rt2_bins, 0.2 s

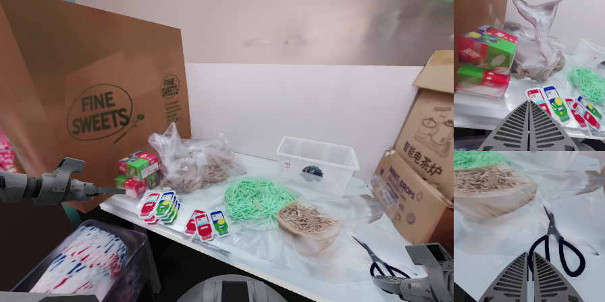R 78 -411 22, 60 7 -80, 12 -99 1, 9. L 312 435 136, 66 -49 -57, -37 -87 33, 0. Base. Camera -240 24 587, 90 2 -44, 2 -100 0

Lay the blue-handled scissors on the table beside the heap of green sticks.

0 128 127 143 128 128 127 255 128 128 128 128 128 128 255 128 128 128
